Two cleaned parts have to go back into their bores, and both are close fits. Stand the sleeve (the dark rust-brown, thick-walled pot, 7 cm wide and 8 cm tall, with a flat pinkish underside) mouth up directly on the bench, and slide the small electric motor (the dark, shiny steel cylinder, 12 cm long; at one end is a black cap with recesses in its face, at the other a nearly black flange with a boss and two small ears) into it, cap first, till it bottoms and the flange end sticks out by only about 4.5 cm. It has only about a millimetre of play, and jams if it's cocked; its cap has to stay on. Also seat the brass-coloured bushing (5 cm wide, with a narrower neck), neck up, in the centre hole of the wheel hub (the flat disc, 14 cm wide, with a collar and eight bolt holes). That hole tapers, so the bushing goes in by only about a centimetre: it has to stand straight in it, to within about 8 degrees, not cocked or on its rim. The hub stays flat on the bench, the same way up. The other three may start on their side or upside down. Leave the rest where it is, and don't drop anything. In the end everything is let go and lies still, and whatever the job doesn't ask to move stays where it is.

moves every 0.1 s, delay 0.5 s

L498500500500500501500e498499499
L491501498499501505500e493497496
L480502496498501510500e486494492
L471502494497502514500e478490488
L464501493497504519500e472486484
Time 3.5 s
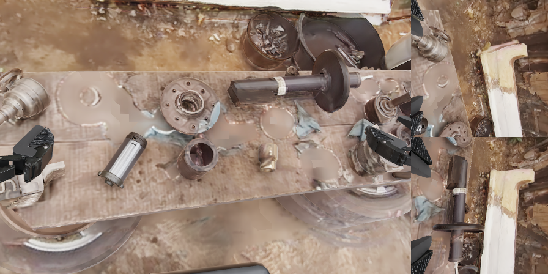C563 R626623323471557577594501535082e638610202 L462624305512558581599500485082e483615189

L459498494496506524500e466481482
L457495495495507527500e461476483
L458490498495510530500e457470484
L462487501494514532500e454464486
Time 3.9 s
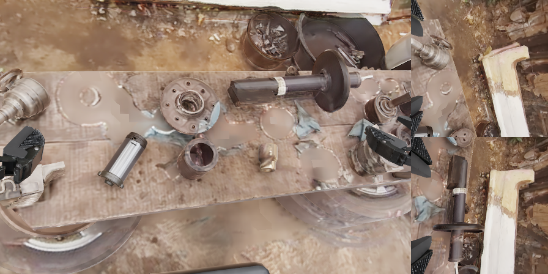C563 R626623323471557577594501535082e638610202 L453624304505561579597516482082e476611186

L468484507493518534500e452459491
L477483513492521535500e451454498
L489485518491525535500e452450505
L503489522491529534500e455448512
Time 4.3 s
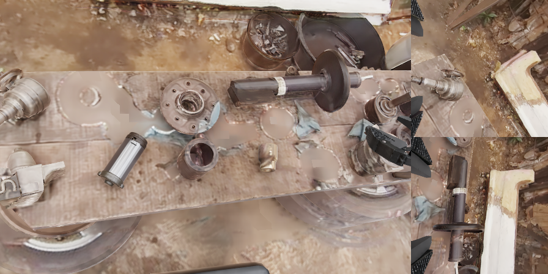C563 R626623323471557577594501535082e638610202 L438621303491564576584546471082e463602181

L515495525490532534500e459447520
L528503525489534532500e462447530
L540513523488537530500e468449539
L549523517486539529500e474454546
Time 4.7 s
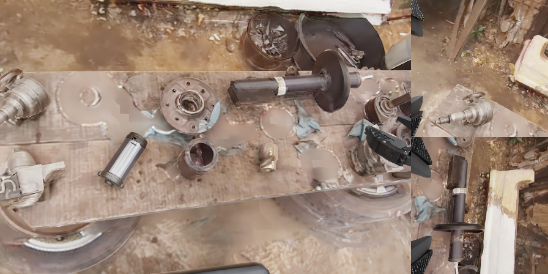C563 R626623323471557577594501535082e638610202 L429613310481565574531575442082e442582181

L555532511486540527500e481459553
L558539503486540524500e487466557
L559546494485540521500e494473560
L559549485485540519500e500481561
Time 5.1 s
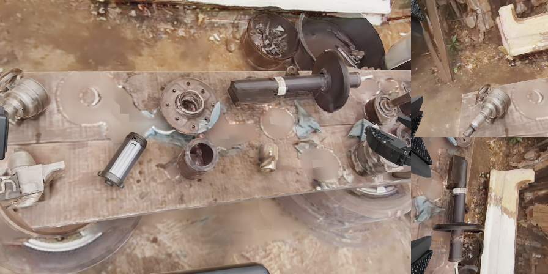C563 R626623323471557577594501535082e638610202 L440613319487568572472567431082e429564191

L556549479485538517500e506487560
L550546474486536516500e511492558
L545543471488534513500e515498553
L540540469488531511500e517503548
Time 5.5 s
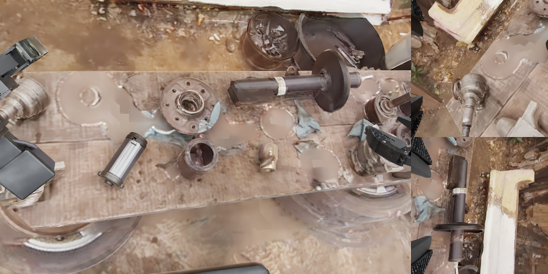C563 R626623323471557577594501535082e638610202 L467630320502581558414531460082e423549216

L534536470489528510500e518507543
L530530473492524508500e518508536
L524524475493520506500e517508529
L518519479494516505500e514507523
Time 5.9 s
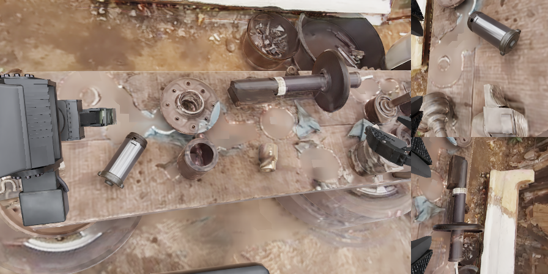C563 R626623323471557577594501535082e638610202 L487649310508592539400506506082e427546238

L513513486496512504500e511506516
L508508492498507502500e507504509
L503503497e502502503
hold
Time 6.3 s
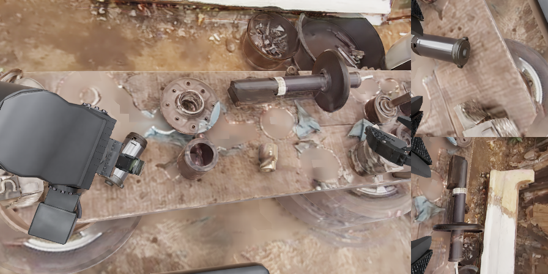C563 R626623323471557577594501535082e638610202 L498660299508597525407498537082e433548251

hold
hold
hold
L501505501500500500485
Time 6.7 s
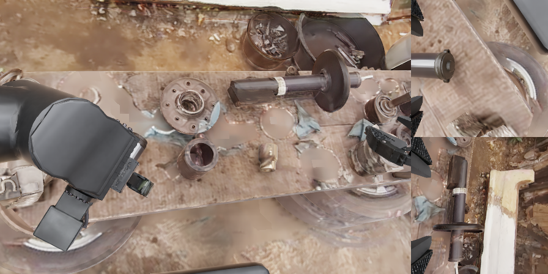C563 R626623323471557577594501535082e638610202 L500662297507597522411496545082e436550256

L501510502500500500485
L502517504500500499487
L501519503499499500493
L500517502
L501514502
L501512501
L501510500
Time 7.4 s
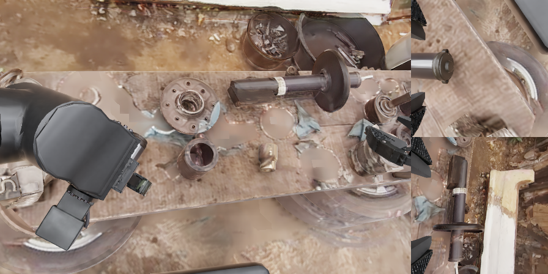C563 R626623323471557577594501535082e638610202 L501667298508597522411497545068e437552257

L501508500
L500507501
L500505501
L500505501
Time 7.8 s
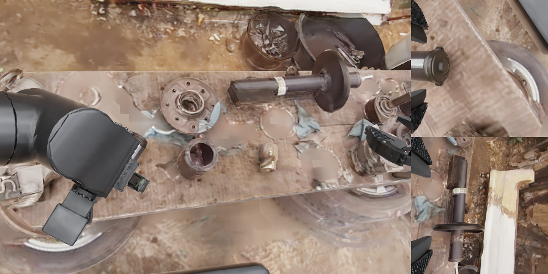C563 R626623323471557577594501535082e638610202 L501672299507597522411497545067e439554260

L501506500
L501506500
L500504500500500499460
L500501500500500499460
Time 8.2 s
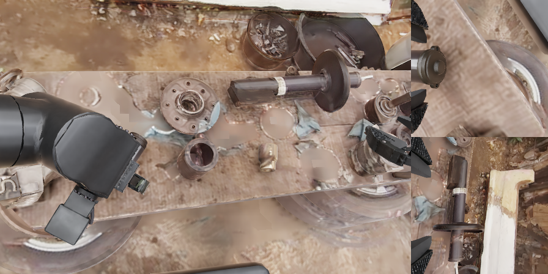C563 R626623323471557577594501535082e638610202 L501674299507597521411497545067e440556261

L499501499500500500460
L500501499500500500460
L500501499500500500460
L500501499500500500460
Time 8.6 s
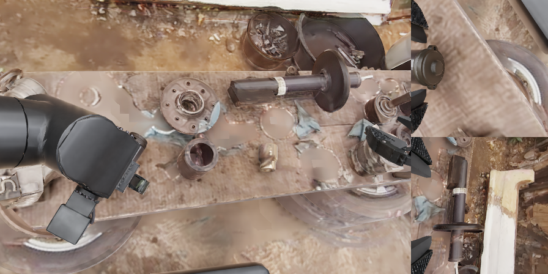C563 R626623323471557577594501535082e638610202 L502676300508597522411497545062e441556261

hold
hold
hold
hold
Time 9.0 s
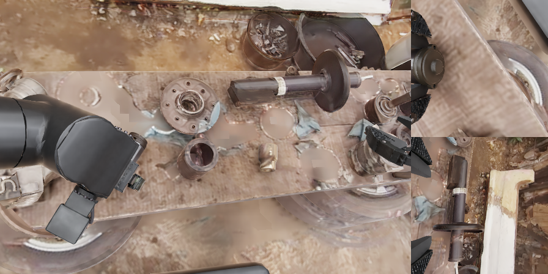C563 R626623323471557577594501535082e638610202 L502676300508597522411497545048e441556261

L500497499
L500494499
L502488501499498498490
L504482505500496496490
L508477508500493493490
L510474508499491491490
L512473509498488488490
L514474510498486487490
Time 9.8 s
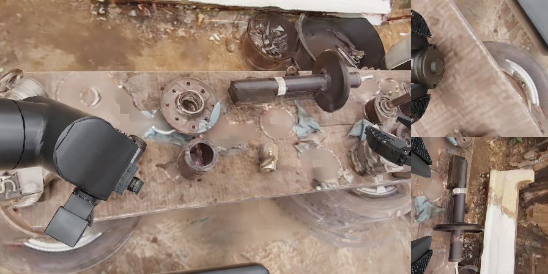C563 R626623323471557577594501535082e638610202 L501674298509598519410499543048e439555259

L514476509497486487490
L514477508497486486490
L513477509498486486490
L513478509498486486490
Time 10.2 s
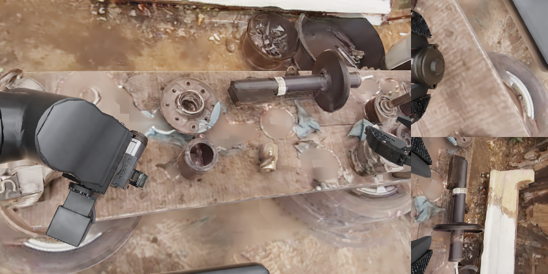C563 R626623323471557577594501535082e638610202 L504667298518597517406511532048e436553255

L515480507497486486490
L514480507496486486490
L514480506496486486490
L514481507497486486490
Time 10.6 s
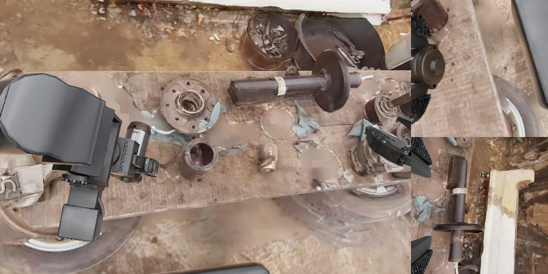C563 R626623323471557577594501535082e638610202 L509659299532593517405530511048e432552249

L514481506497486486490
L514482506497486486490
L514482506497486486490
L514483505497486486490
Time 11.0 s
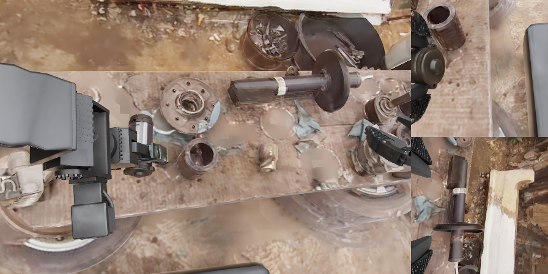C563 R626623323471557577594501535082e638610202 L515652301547586519414550487048e429553243

L514483505497486486490
L514483505496486486490
L514484505496486485490
L514484505497486486490
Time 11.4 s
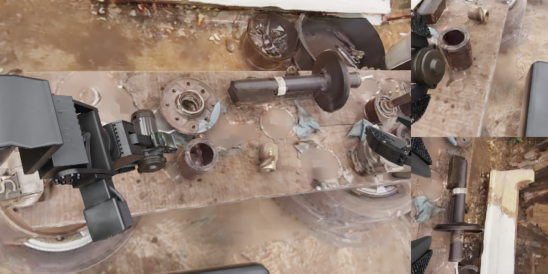C563 R626623323471557577594501535082e638610202 L520646302558577525430564467048e427554237

L513485504497487486490
L514485504497487486490
L514486505497486486490
L515486504497486486490
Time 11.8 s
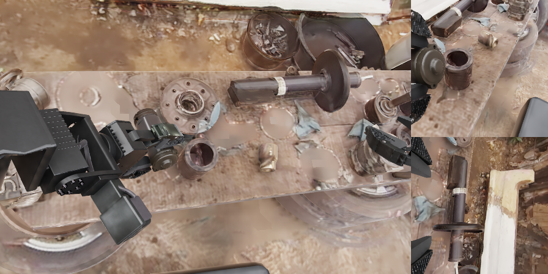C563 R626623323471557577594501535082e638610202 L525642303566567534453572450048e426555233

L515487503497487486490
L515487503497487486490
L515487503497487485490
L516487503497488485490
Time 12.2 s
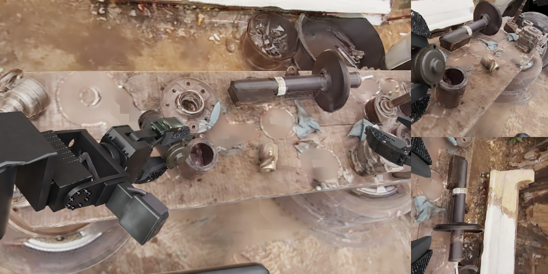C563 R626623323471557577594501535082e638610202 L528639304570557543475576439048e426557232

L516489503497488486490
L516488504497487486490
L516488503497487486490
L517488503497487485490
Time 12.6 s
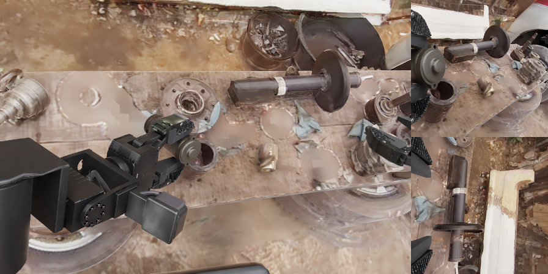C563 R626623323471557577594501535082e638610202 L533635306569545556507573432048e426561232

L517489503497487485490
L516489503497487485490
L516490504497487486490
L516490504497487485490
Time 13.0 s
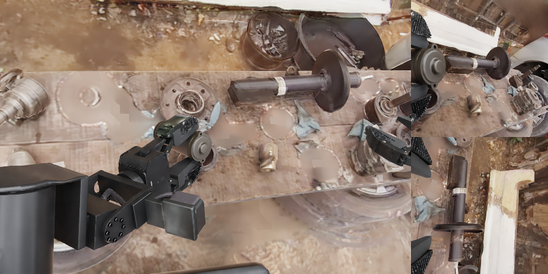C563 R626623323471557577594501535082e638610202 L538634307564537567535564432048e429566235

L515491504497487485490
L514493504497488486490
L511493503499493491490
L509493504500494492490
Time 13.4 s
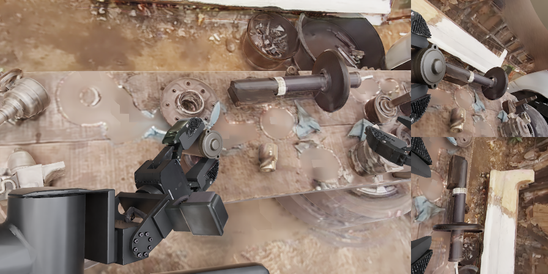C563 R626623323471557577594501535082e638610202 L542633308555530578559551438048e433573238

L507493506500492491490
L509493504499493491490
L507493503500496494490
L506493504501496495490
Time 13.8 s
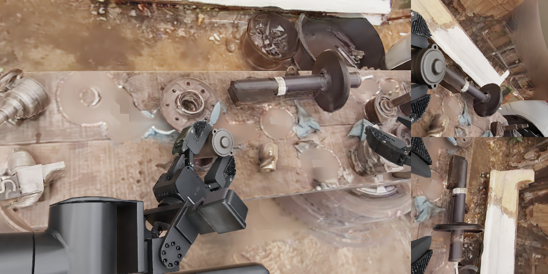C563 R626623323471557577594501535082e638610202 L546633308549527583573539444048e437580241

L505493505501495494490
L506493504500496494490
L504494504501497496490
L504494504502498497490
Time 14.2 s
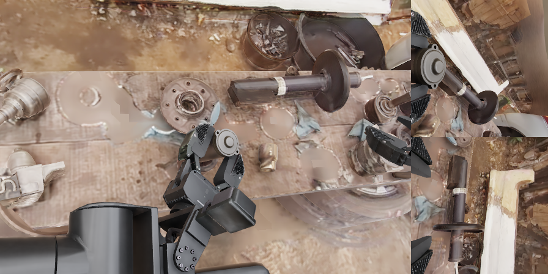C563 R626623323471557577594501535082e638610202 L548634309542525587582531451048e441585242

L503492504502499497490
L502491504502500498490
L502491504
L502491504
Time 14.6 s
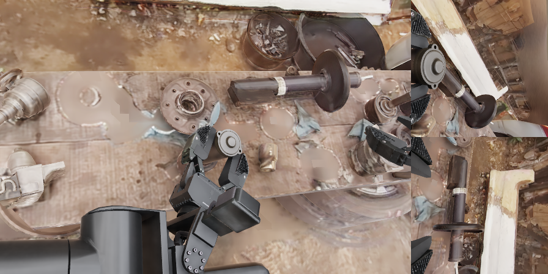C563 R626623323471557577594501535082e638610202 L549635309539525589585527455048e443588242

L502491504
L501492503
L501494502
L501497501
